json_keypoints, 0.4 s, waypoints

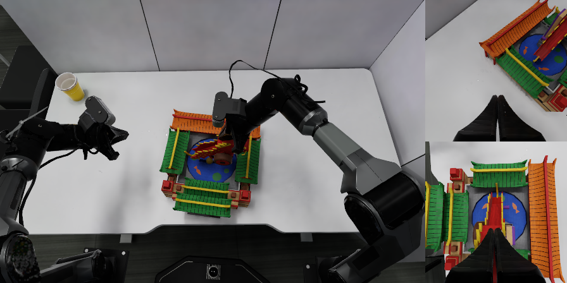R 314 -19 213, -2 50 -87, 99 -11 -8, 0. L 321 247 204, 41 -49 -77, -77 -64 0, 0. Camera 2 -5 852, 42 2 -91, 1 -100 -2
{"right": {"points": [315.7, -78.6, 317.2, 303.9, -17.7, 214.0, 323.7, -19.8, 212.4]}, "left": {"points": [272.2, 306.9, 296.5, 313.5, 241.1, 204.5, 328.9, 253.9, 204.4]}}

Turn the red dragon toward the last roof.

{"right": {"points": [316.6, -49.9, 325.6, 305.1, 10.1, 221.8, 324.9, 7.6, 220.1]}, "left": {"points": [273.3, 307.0, 296.2, 313.7, 241.2, 203.8, 329.0, 253.9, 203.6]}}
